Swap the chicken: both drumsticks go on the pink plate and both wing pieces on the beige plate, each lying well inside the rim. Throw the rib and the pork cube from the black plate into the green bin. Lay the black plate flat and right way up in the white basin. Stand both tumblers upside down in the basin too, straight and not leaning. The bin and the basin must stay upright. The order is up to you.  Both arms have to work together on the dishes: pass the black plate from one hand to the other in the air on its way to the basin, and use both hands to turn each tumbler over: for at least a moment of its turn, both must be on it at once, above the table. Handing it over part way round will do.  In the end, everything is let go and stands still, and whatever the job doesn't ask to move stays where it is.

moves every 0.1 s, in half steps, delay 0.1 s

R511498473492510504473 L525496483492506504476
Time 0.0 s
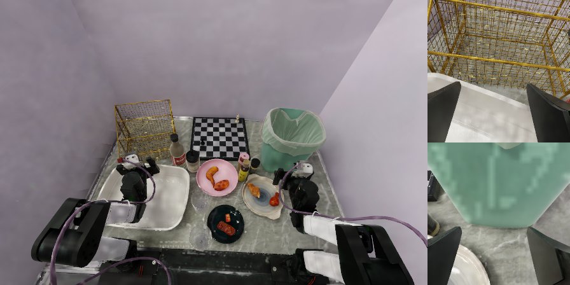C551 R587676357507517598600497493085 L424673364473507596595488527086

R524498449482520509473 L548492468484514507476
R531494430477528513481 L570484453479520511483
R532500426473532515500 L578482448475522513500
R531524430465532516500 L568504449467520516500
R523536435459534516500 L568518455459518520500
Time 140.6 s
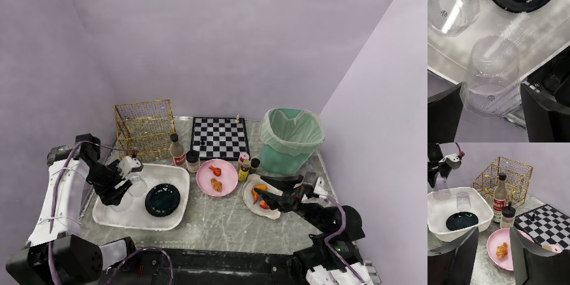C551 R538622315418478553556492583040 L416660319520597514562498421069

hold
L500524502
L502548500
L502576500
L502588498
L498574504506500502490
L496558510510500504490
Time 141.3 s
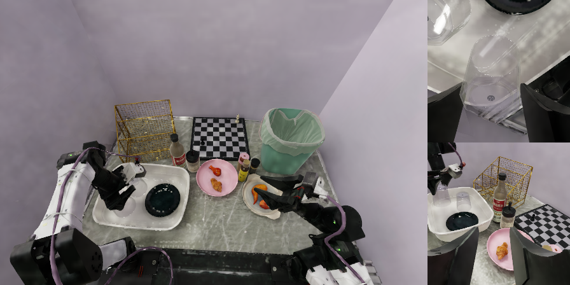C551 R538622315418478553556492583040 L417670317522597509561494421069

L497548512510500504490
L498542508510500504490
L498538506508500502490
L498528504506500502490
L500524502506500502490
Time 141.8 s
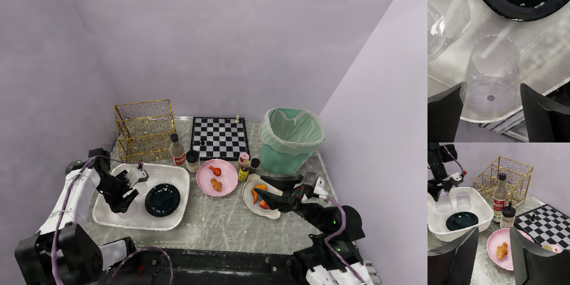C551 R538622315418478553556492583040 L417678318521597512561496421069

L500524500
L502530496
L502530496
L502526496
L502520496
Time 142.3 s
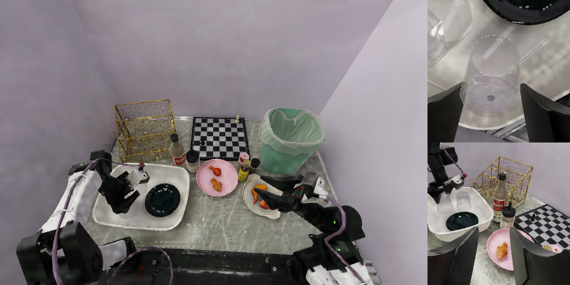C551 R538622315418478553556492583040 L417681319520597513561497421069

L502516496
L502512496
L502512494
L502512494
L502512494
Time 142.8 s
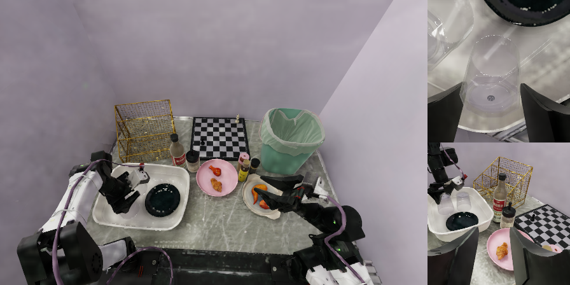C551 R538622315418478553556492583040 L416682319520597514561498421069

L502508494
L502504496
L500502498
L500502500500498500517
L500502500500498500517
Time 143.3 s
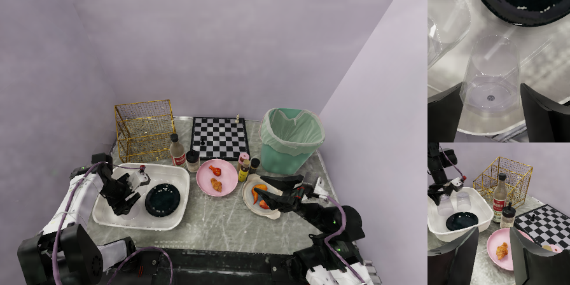C551 R538622315418478553556492583040 L417684319520597514561499421069

L500502500500500500517
hold
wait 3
L500480498
L500460498
L500442500
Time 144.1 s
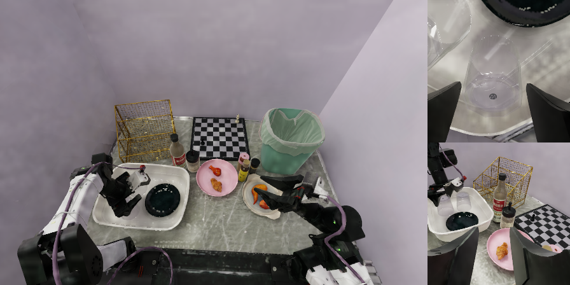C551 R538622315418478553556492583040 L417684319520597514561499421085

L498426504
L500430502
L502440496
L504438492502500494500
L504432494506500490500
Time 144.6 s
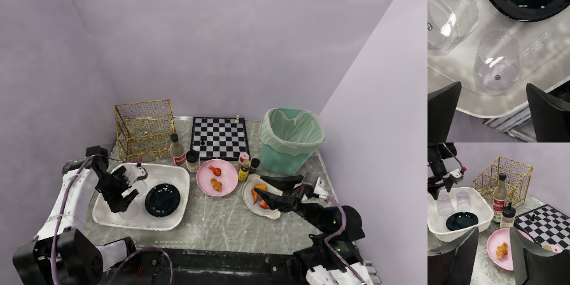C551 R538622315418478553556492583040 L416674320520597515561500421085

L504424498511500485500
L510422500513502479500
L516430499513504479500
L520438499511504479500
L522458499507506484500
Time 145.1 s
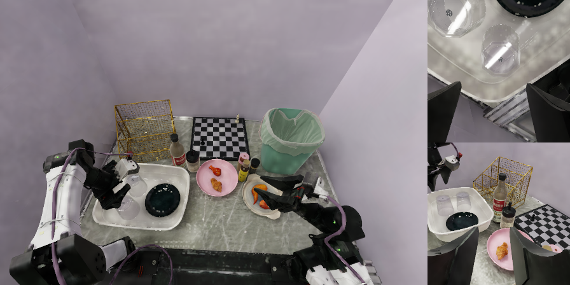C551 R538622315418478553556492583040 L414663319524595521563501423085

L520472499505506488500
L516480501504504490500
L512482503504504492500
L510482506506502494500
L508482508506502494500
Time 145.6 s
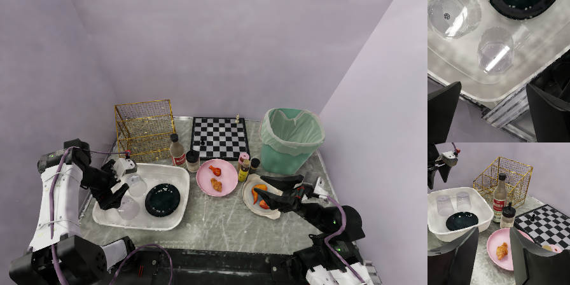C551 R538622315418478553556492583040 L416661318528594521562499422085

L508486508506502496500
L506492504
L504498502
hold
hold
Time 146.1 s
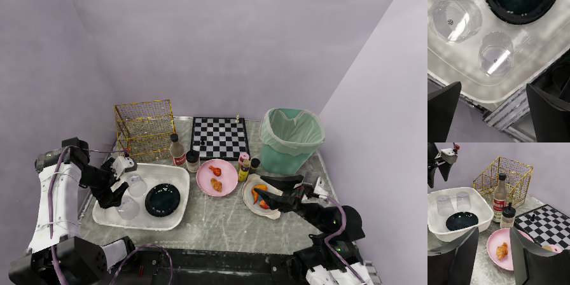C551 R538622315418478553556492583040 L417659319530592523561499421085

hold
hold
hold
hold
hold
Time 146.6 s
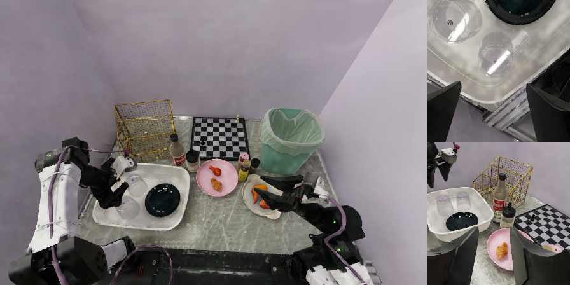C551 R538622315418478553556492583040 L417659319531592523561499421085

hold
hold
hold
hold
hold
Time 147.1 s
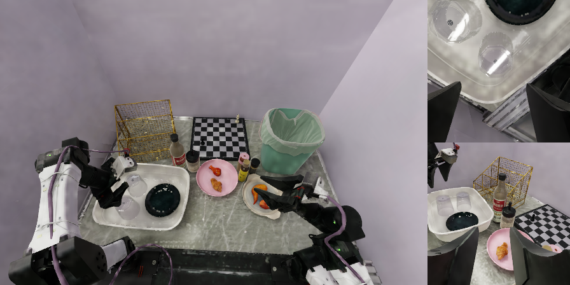C551 R538622315418478553556492583040 L417659319531592523561499421085

hold
hold
hold
hold
hold
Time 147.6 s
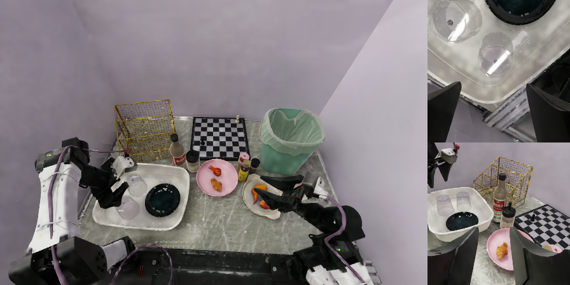C551 R538622315418478553556492583040 L417659319531592523561499421085

done
